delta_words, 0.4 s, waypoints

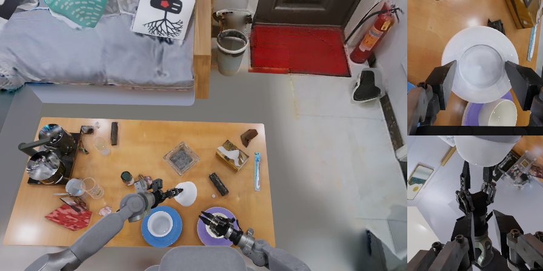R 24 1292 265, -86 -6 51, -39 73 -56, 24. L -92 1323 380, 52 75 41, 79 -60 11, 53. Camera 1510, 2 89 46, 100 -2 0

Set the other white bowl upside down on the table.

R right 5 down 6 away 2 cw 1 tipright 1 open 1 L right 24 down 31 away 15 tipnear 2 tipleft 16 close 41
